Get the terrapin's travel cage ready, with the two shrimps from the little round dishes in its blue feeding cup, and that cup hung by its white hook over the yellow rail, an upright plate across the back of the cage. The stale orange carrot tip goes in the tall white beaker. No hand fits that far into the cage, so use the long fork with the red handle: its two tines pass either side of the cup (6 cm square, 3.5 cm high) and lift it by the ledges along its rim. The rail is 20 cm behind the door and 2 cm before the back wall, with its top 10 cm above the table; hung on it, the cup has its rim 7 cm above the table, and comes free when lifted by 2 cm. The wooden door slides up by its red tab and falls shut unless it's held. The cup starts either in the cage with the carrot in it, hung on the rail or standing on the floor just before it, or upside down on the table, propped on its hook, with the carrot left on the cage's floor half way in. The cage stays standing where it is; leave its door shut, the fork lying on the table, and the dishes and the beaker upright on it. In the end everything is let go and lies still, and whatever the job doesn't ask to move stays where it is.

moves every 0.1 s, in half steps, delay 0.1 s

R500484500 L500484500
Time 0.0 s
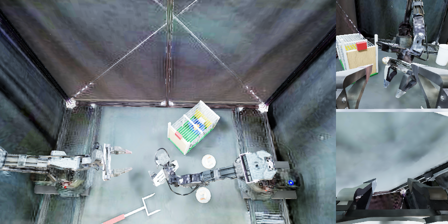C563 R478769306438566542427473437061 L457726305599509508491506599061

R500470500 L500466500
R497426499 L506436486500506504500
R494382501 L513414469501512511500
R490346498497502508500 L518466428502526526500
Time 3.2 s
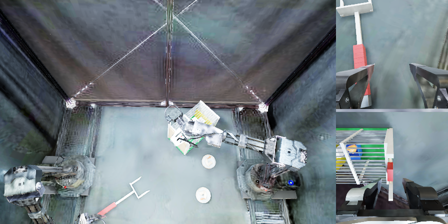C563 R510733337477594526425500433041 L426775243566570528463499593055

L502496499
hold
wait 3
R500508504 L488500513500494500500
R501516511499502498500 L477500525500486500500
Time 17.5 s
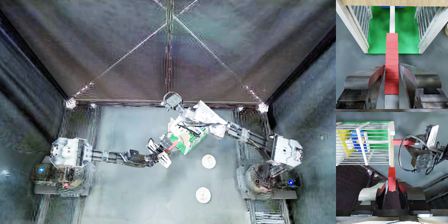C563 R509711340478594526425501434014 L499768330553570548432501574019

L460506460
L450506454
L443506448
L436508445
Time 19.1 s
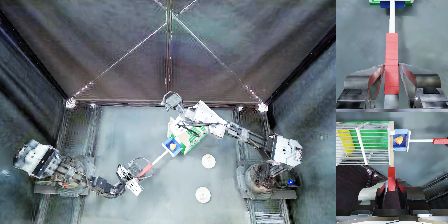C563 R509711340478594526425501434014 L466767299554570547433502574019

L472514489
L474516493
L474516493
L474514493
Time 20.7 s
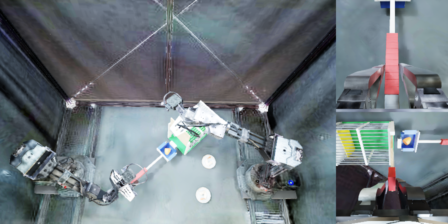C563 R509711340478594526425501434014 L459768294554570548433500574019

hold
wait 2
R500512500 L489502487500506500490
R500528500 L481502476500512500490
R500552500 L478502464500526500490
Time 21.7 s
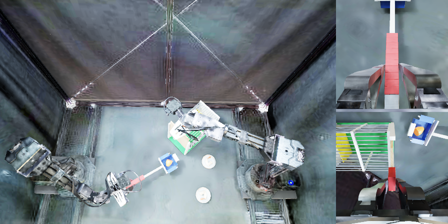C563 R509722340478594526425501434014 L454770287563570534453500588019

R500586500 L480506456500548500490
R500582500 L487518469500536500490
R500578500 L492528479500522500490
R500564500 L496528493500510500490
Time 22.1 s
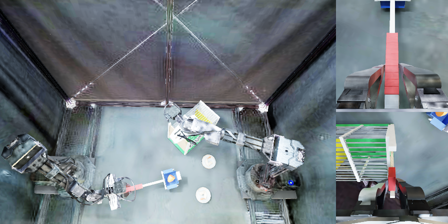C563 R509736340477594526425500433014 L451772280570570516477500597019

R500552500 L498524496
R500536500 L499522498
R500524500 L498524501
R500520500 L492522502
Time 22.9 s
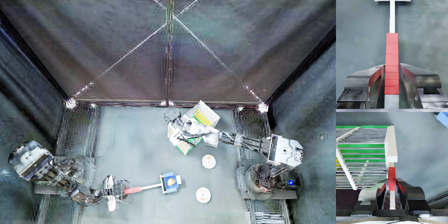C563 R509741340477594526425500433014 L447779278570570514480499598019

R500508500 L443498493
R500506500 L458498496
L462500501
L465500502
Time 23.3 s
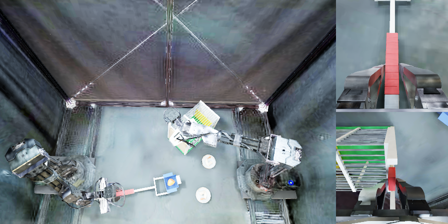C563 R509742340478594526425501434014 L439778276570570514481499598019

L466500499
L471500501
L479500504
L482500504
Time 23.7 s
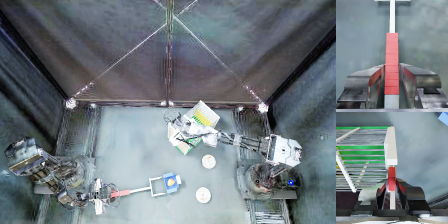C563 R509743340478594526425501434014 L434778275570570514481500598019

L483500506
L482500504
L480502505
L482502504
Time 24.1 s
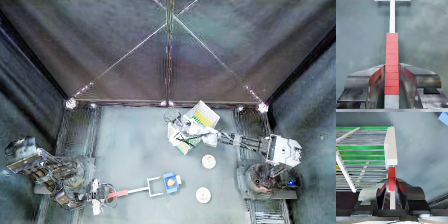C563 R509743340478594526425501434014 L432778275570570514481500598019

L489502505
L495500507
L497502508
L497502508
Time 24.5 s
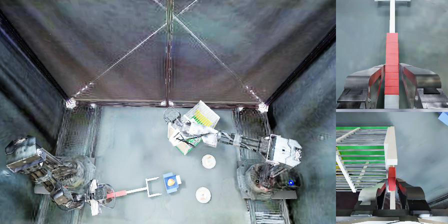C563 R509743340478594526425501434014 L431778274570570514480500598019

L497502508
L497502508
L498500505
L498500505
hold
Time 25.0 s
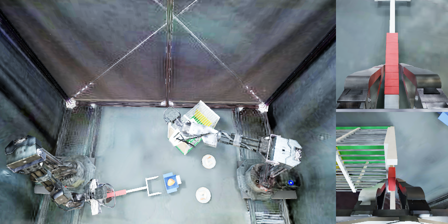C563 R509743340478594526425501434014 L430778275570570515479499598019

hold
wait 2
R501500502500500500527
R500500500500500500527
R502498499500500500521
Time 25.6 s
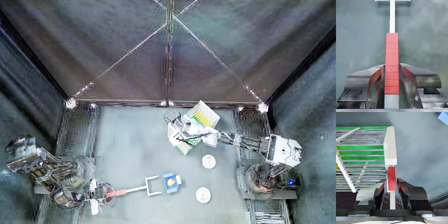C563 R508743340478594526425500434035 L430778275570570515479500598019

R502498499500500500505
hold
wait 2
R502484499
R502466499
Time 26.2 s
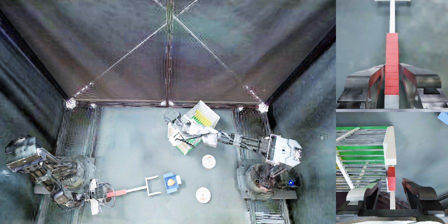C563 R509743340478594526424501434040 L430778275570570515479500598019

R490432485501488502500
R476402470503476505500
R453436428503452510513
R438482395502434513513
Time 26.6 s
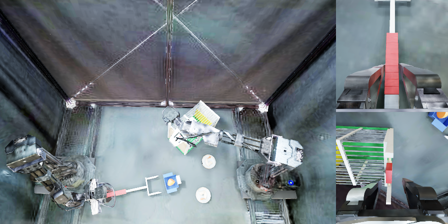C563 R508735336478595523431502428042 L430778275570570515479500598019

R448520374502422513514
R469538370501418511508
R508542373501420511506
R538542380501422511500
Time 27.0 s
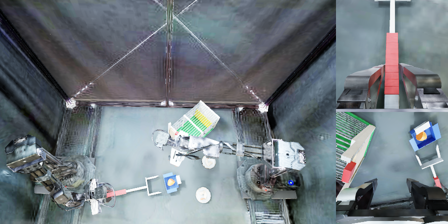C563 R501740312464593508480500402059 L430778275570570515479500598019

R557552386501426511500
R563564394500432509500
R545590428498456505500
R521608458497476504500
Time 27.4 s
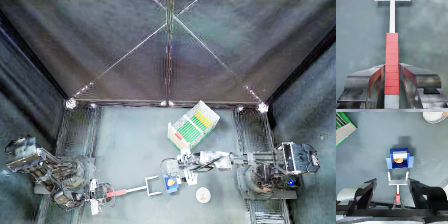C563 R510752294459591492522501402060 L430778275570570515479500598019

R504592487496492502500
R500570496
R499540498
R500520500
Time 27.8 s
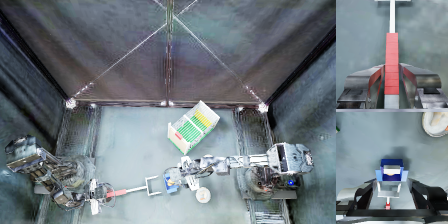C563 R511764292459591490526501403060 L430778275570570515479500598019

R501510502
R501506502
R501506502
R501506502
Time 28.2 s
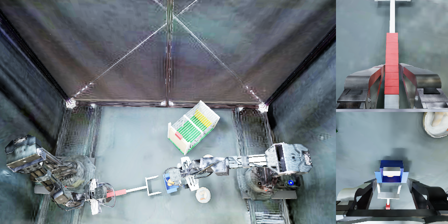C563 R511765292459591489526500403060 L430778275570570515479500598019

R501504502
hold
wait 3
R498512501
R494524501
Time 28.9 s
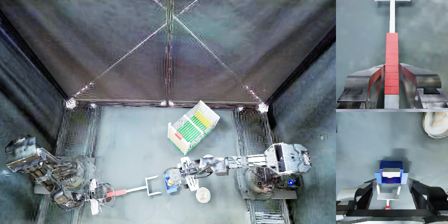C563 R511766291459591489526500403060 L430778275570570515479500598019

R496520502
R496518500
R496518497
R496518500
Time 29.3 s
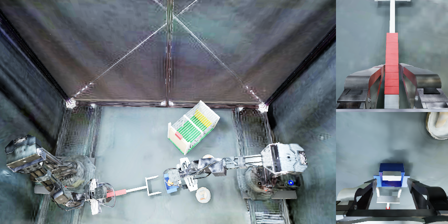C563 R510769291459591489526500403060 L430778275570570515479500598019

R496516497
R496514497
R497516499
R496516497
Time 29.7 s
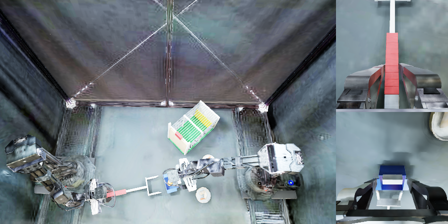C563 R509772292459591489525500403060 L430778275570570515479500598019

R499510498
R499504498
hold
R499500498501500502492
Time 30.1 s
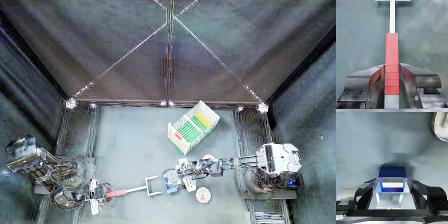C563 R509774292459591489525500403060 L430778275570570515479500598019

R499500498501500502492
R501500497502500499484
R503500496502500499484
R500498496500500500484
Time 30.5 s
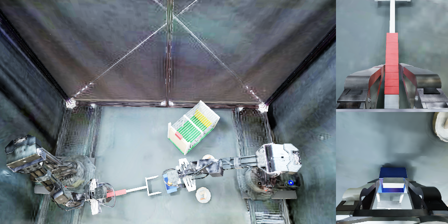C563 R509774292459591490525501403045 L430778275570570515479500598019

R500498496500500500484
R499498498500500500484
R499498498500500500492
R499498498500500500492
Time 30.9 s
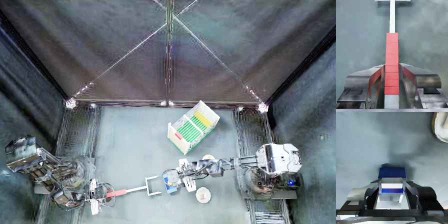C563 R509774292459591490525501403038 L430778275570570515479500598019

R499498498500500500492
hold
hold
hold
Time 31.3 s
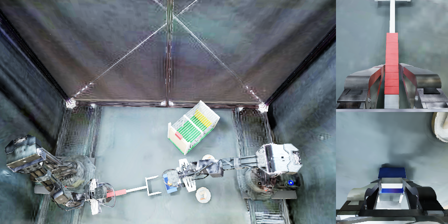C563 R509774292459591490525501403038 L430778275570570515479500598019

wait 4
R500484500
R500468500
R496426502
R491392504
R491370504
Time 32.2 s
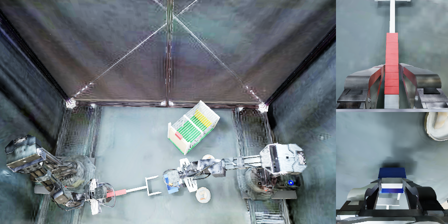C563 R510767291461592490525500403038 L430778275570570515479500598019

R491366504
R497364504499502503490
R503364501498504501490
R540392491495516489490
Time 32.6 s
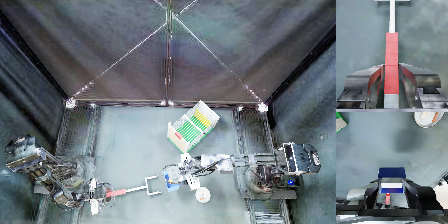C563 R510745291461592490525500403038 L430778275570570515479500598019

R575420480492526479490
R601454470488532472490
R612474464487534469490
R621492464485536465490
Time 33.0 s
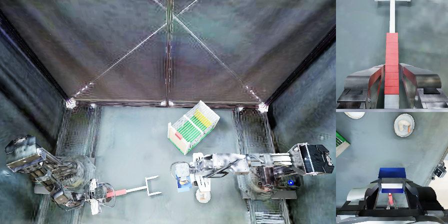C563 R524732286471595489507491401038 L430778275570570515479500598019

R623500463485536461490
R620502453484538459490
R615502444483538457490
R604502430481538458490
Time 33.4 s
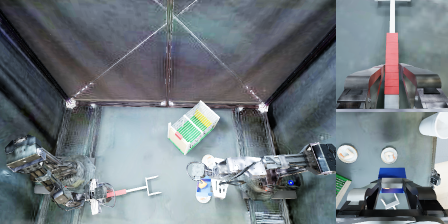C563 R548730277493598483475482405038 L430778275570570515479500598019

R594502419481540458490
R575502404483540457490
R563502393482538455490
R544504382480536456490
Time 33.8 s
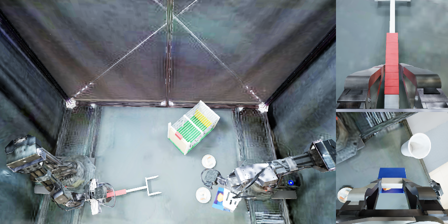C563 R560729263508596473449480416038 L430778275570570515479500598019

R530504377481536458490
R520504374484536459490
R513498370483536462490
R508494373482536464490
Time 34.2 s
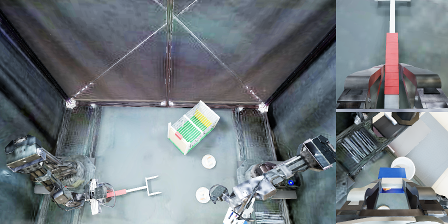C563 R567730241524588459427488433038 L430778275570570515479500598019

R506494374483536466490
R503496403487528473490
R500498428488520481490
R495498462493510490490
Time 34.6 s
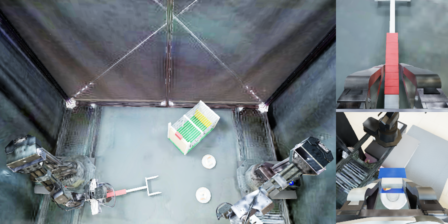C563 R569729222530579446414498449038 L430778275570570515479500598019

R493498481496504496490
R492498493
R493500495
R491498496
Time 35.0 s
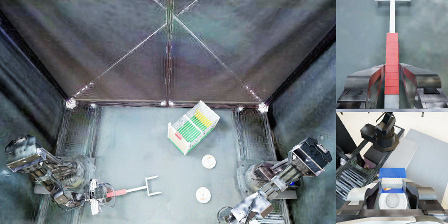C563 R569729219531577444412500452038 L430778275570570515479500598019

R491500496
R495500498
R496500500
hold
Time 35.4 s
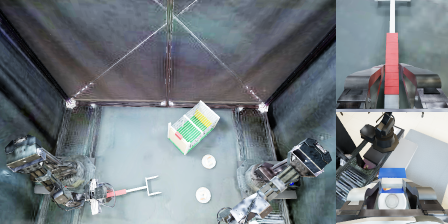C563 R569729218531577444412500452038 L430778275570570515479500598019

hold
R495510507491502496490
R493520513479502490490
R489532523469502482490
R490538530462502477490
R491532531458502474490
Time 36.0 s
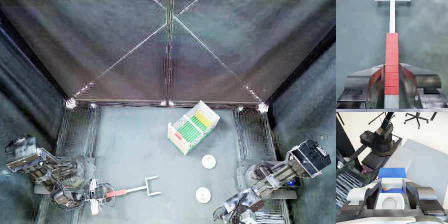C563 R567731220535566433413497452038 L430778275570570515479500598019

R495526530457502472490
R496520527456502471490
R496516529458500470490
R497514526456500471490
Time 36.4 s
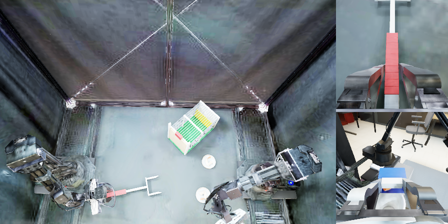C563 R564736225542541419412496452038 L430778275570570515479500598019

R497512526455500469490
R499512525455500469490
R497512526455500469490
R499512525454500471490
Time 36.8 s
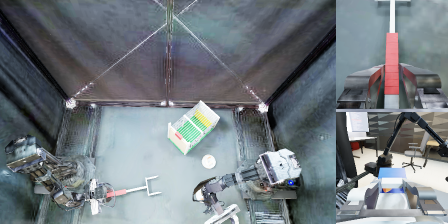C563 R561738229547511412412498452038 L430778275570570515479500598019

R501512524454500471490
R500510522453500470490
R500510522455500469490
R499506521460500473490
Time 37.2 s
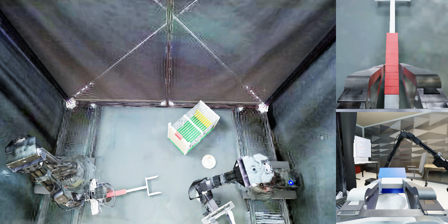C563 R560742233546476415412499453038 L430778275570570515479500598019

R500504518465500479490
R503498510478500487490
R507494505487498493490
R510494502495498498490
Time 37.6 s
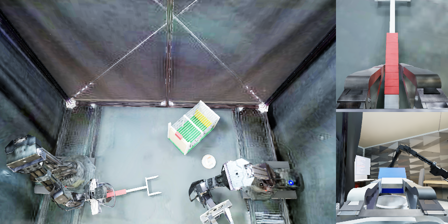C563 R559743236542460418411500454038 L430778275570570515479500598019

R509494500
R511494499
R512494501
R509494500
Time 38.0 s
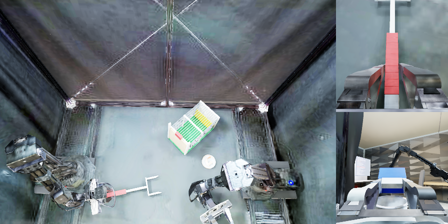C563 R559743236542459419411499454038 L430778275570570515479500598019

R507496501
R505496502
R505498502
hold
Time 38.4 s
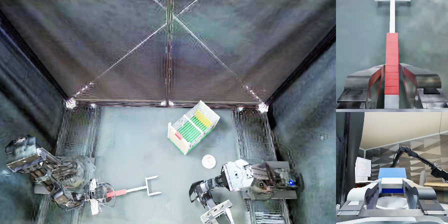C563 R559743236543459420412500453038 L430778275570570515479500598019

hold
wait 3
R500482500
R500464500
R487440513508498516490
